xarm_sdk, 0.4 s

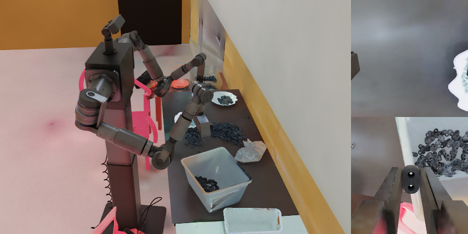R 494 -243 274, 13 10 -99, 34 -94 -5, 12. L 444 420 100, -5 0 -100, 0 -100 0, 80. Camera 499 -1560 1294, -9 82 -56, 99 10 0
right.set_servo_cartesian([493.5, -242.9, 273.7, -177.1, -9.1, 19.7])
right.set_gripper_position(129)
left.set_servo_cartesian([443.9, 420.2, 99.8, -179.9, 2.7, 0.3])
left.set_gripper_position(849)

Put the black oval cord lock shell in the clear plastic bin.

right.set_servo_cartesian([566.3, -280.2, 141.8, -177.3, -4.6, 25.4])
right.set_gripper_position(0)
left.set_servo_cartesian([443.9, 420.2, 99.8, -179.9, 2.7, 0.4])
